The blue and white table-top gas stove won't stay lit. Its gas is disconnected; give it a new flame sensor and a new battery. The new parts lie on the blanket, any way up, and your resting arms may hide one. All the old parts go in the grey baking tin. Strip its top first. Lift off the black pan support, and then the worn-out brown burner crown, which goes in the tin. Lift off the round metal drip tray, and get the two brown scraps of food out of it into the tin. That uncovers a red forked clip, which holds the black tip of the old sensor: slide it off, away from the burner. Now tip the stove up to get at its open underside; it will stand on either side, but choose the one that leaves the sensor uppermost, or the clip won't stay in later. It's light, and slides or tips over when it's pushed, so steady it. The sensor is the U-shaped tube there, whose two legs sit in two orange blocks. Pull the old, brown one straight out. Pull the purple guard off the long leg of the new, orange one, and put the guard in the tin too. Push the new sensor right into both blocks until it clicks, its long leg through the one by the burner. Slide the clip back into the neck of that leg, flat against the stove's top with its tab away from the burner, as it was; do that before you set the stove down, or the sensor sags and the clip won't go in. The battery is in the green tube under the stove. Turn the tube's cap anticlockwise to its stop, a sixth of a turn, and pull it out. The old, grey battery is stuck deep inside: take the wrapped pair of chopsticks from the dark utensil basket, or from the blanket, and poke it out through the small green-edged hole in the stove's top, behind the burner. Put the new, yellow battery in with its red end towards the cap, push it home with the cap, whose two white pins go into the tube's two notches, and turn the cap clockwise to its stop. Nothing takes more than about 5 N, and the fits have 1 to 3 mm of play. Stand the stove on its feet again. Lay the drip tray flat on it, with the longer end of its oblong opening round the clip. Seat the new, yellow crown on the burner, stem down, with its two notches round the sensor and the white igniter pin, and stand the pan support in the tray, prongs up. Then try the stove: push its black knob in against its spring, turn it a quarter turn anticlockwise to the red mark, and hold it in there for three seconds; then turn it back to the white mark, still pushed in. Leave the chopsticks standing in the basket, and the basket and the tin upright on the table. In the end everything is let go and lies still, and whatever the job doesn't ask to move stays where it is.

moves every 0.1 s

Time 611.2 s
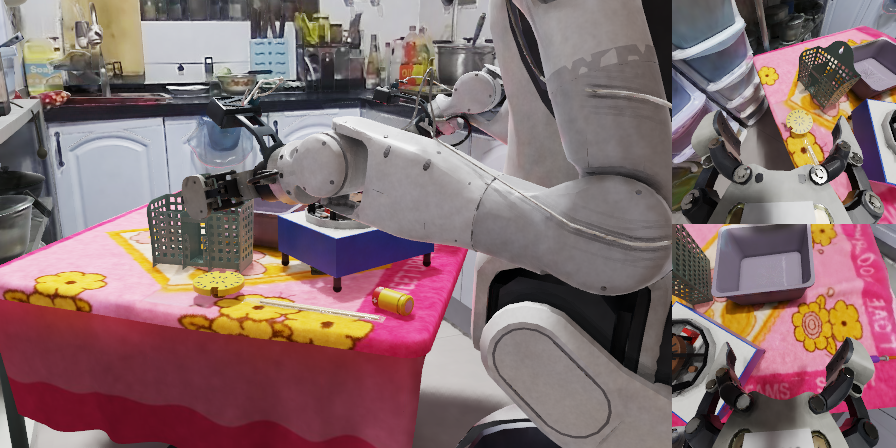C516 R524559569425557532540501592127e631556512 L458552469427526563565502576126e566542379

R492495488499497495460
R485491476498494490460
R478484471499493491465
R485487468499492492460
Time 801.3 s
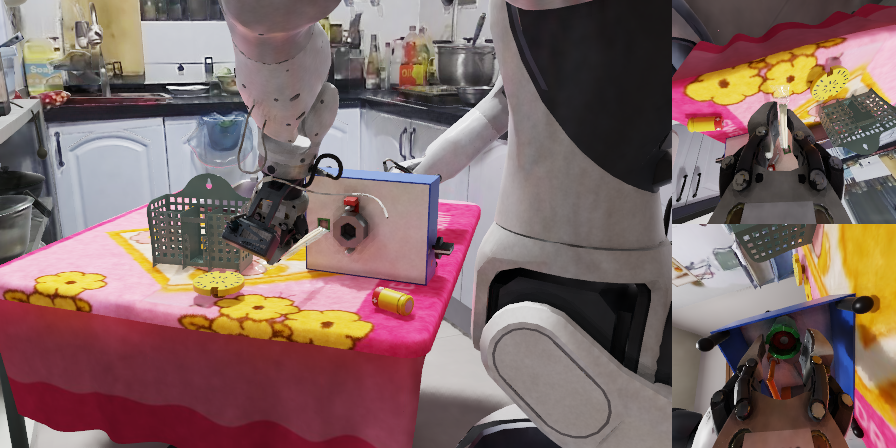C516 R502577527431509429522597490049e603519567 L478579466482595525411473538009e490481378

L497498508
L496498507
L499499504
hold
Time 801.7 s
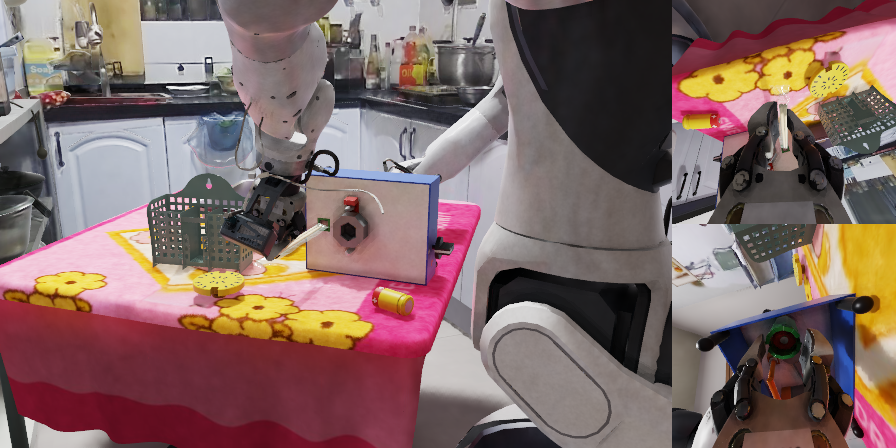C516 R502577527431509429522597490049e603519567 L477578468483595525411474538009e490481380

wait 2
L499501501500501500492
L499502501
L501501504
L503501506
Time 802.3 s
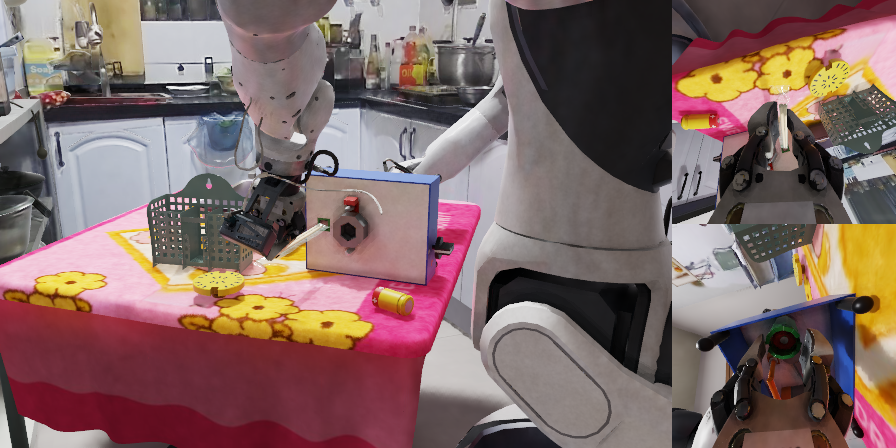C516 R502577527431509429522597490049e603519567 L477578469483595525412474539009e489482381

L503501506
L503501505
L503501505
L503502506
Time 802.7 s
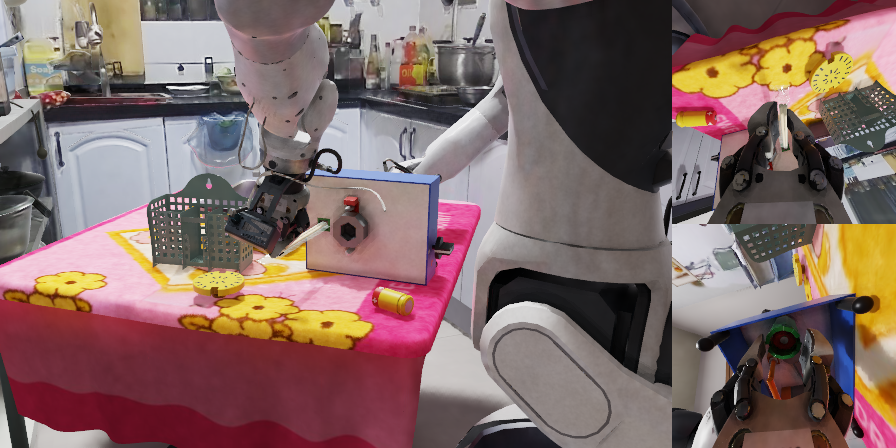C516 R502577527431509429522597490049e603519567 L478578472483595525412474539009e489482383

L504502509
L506501512
L506501513
L505501510
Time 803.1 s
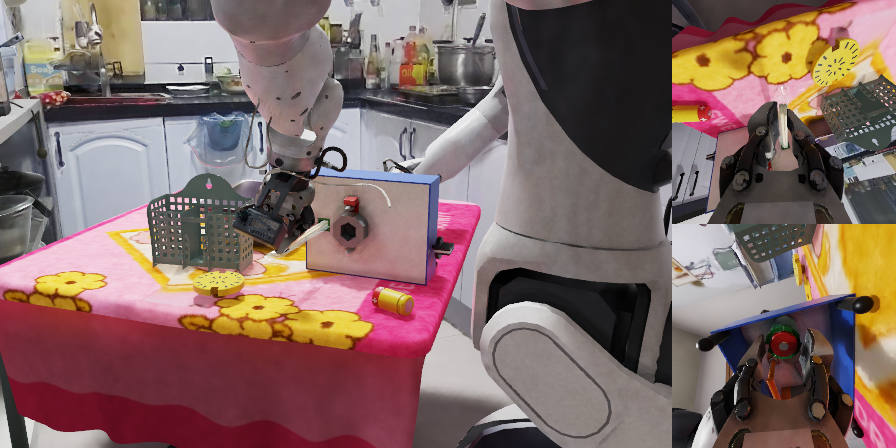C516 R502577527431509429522597490049e603519567 L480578476483595525412474539009e488483387

L504501508
L502501505
L502502504
L503502504
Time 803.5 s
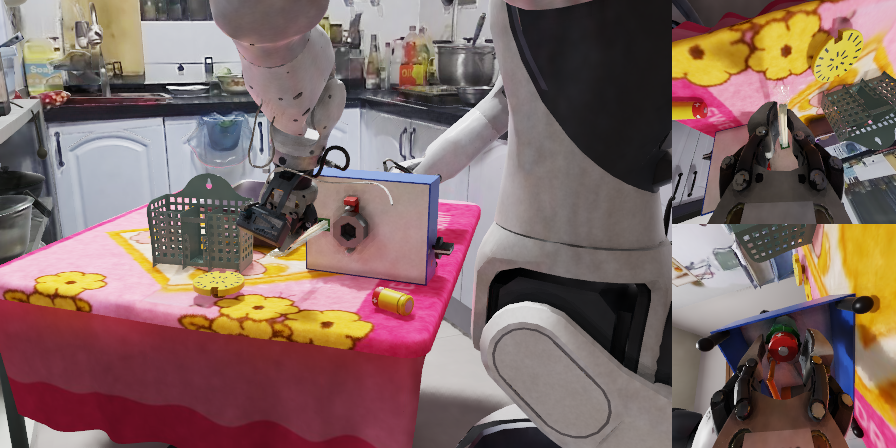C516 R502577527431509429522597490049e603519567 L481578479483595525412474539009e487484390

L504501506
L503501506
L502501504
L501502501
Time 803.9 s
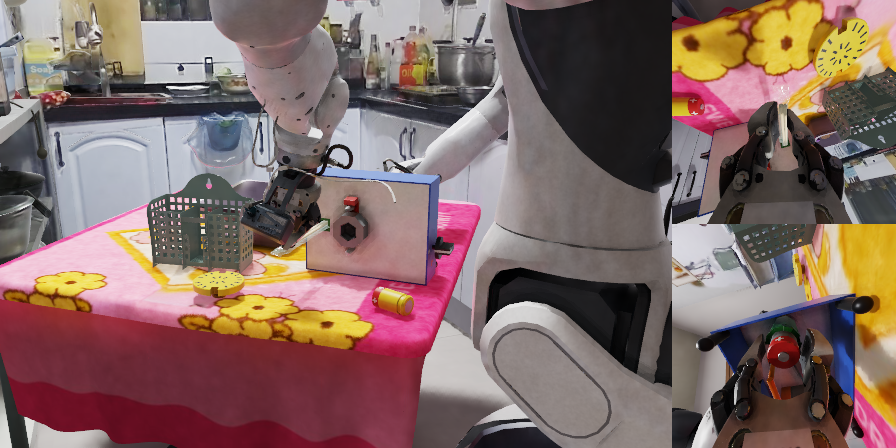C516 R502577527431509429522597490049e603519567 L482578481483595525412474539009e487484392

Le501505498
hold
hold
L499501498
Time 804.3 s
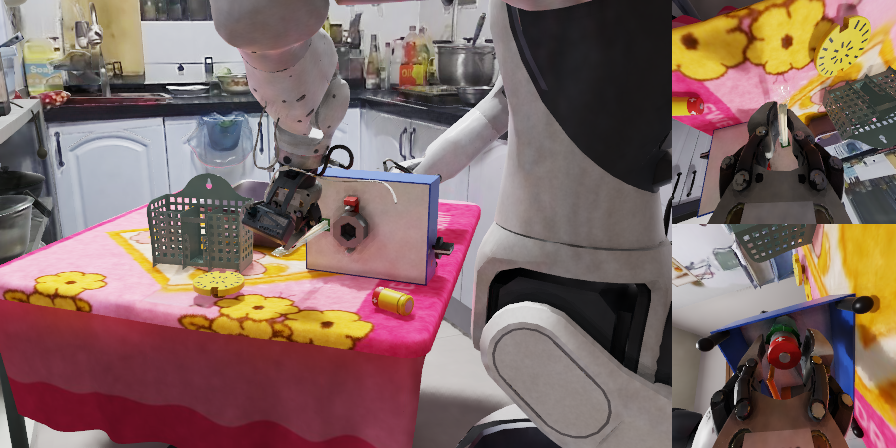C516 R502577527431509429522597490049e603519567 L482578481483595525412474539009e487485391

L499501498
hold
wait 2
L495500487
L489500475
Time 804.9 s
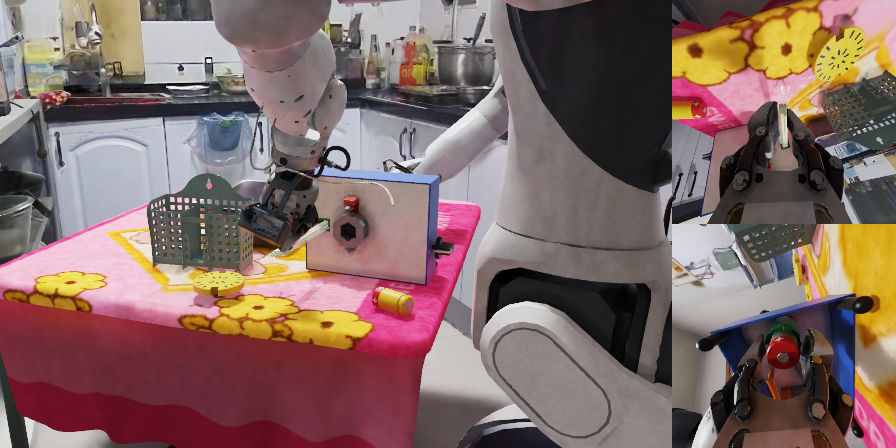C516 R502577527431509429522597490049e603519567 L481578477483595525412474539009e488485388

L488500470
L488499471
L486494474499502501492
L484489477498503503492
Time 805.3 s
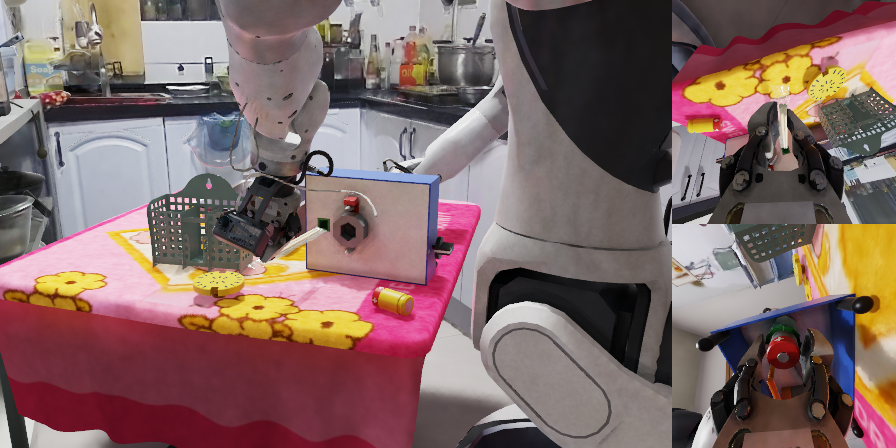C516 R502577527431509429522597490049e603519567 L475577465482595524413473541009e490482379

L482473497496506509492e502494495
L482461513493508513492e495494511
L483454525493510515492
L483454524492510515492
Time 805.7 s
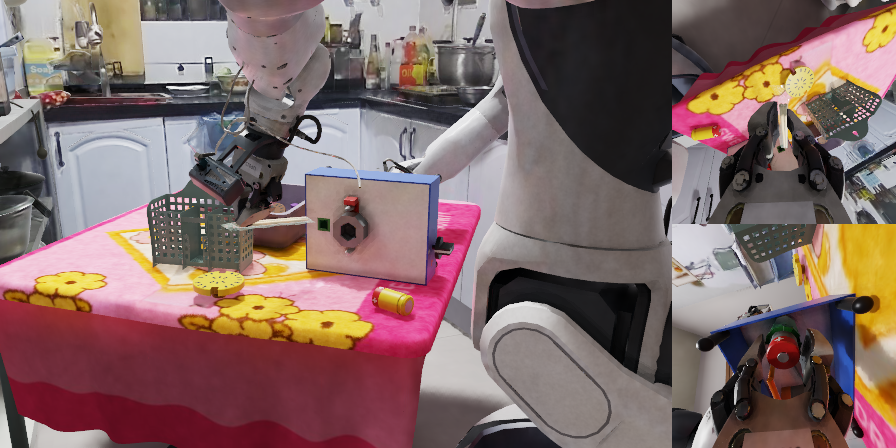C516 R502577527431509429522597490049e603519567 L466563468466593515424464554009e489478382

L483454523492510515492
L482454523492510515492
L482455523492510515492
L481455523492510515492
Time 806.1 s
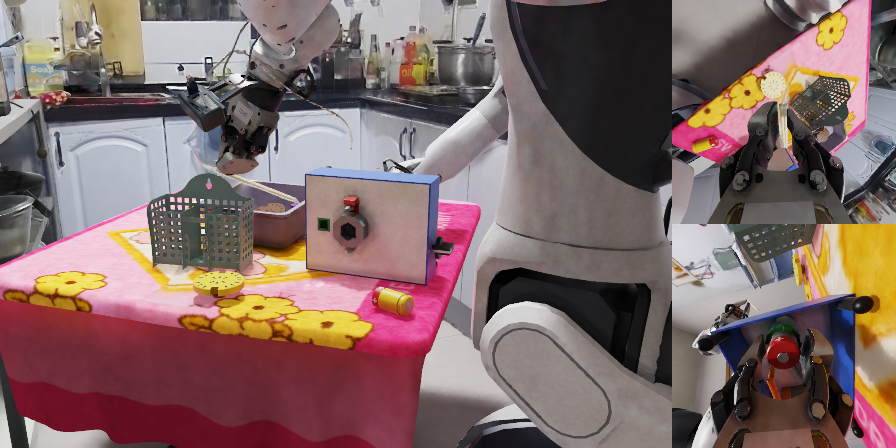C516 R502577527431509429522597490049e603519567 L459545476449585509441457569009e486471392

L481455522492510515492
L481454521492509515492
L481456521492509515492
L481459522491510515492e504470525
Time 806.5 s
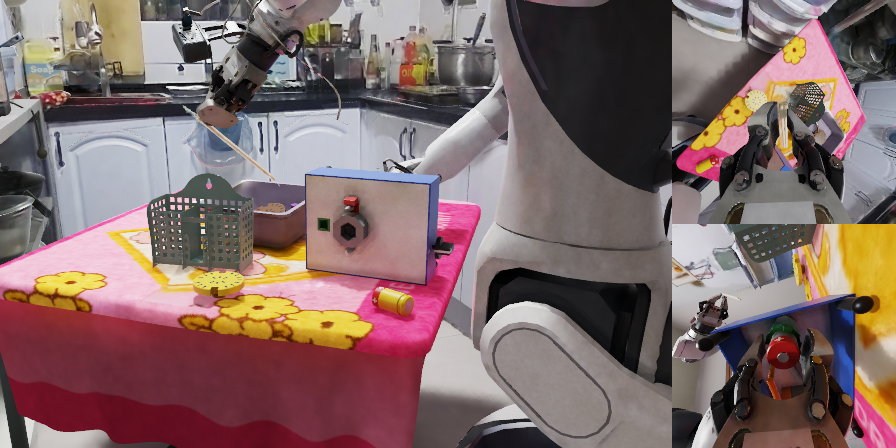C516 R502577527431509429522597490049e603519567 L451527484433574507461457581009e486464401

L478466523491509515492e505470527
L475470524491509516492
L476481524491509514492
L477488525492508513492
